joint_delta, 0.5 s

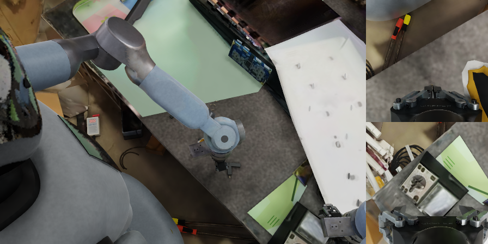R joints -2 29 -49 77 -26 32 -63, 459 -420 141, 0 0 -100, 62 78 0, 103. L joints 1 -81 73 -71 54 -37 54, 405 -60 26, 6 -4 -100, 45 89 -1, 4. Camera 105 -222 1100, 27 31 -91, 76 -65 0

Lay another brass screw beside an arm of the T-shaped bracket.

R500500500500500500500501 L494482530535513501460496
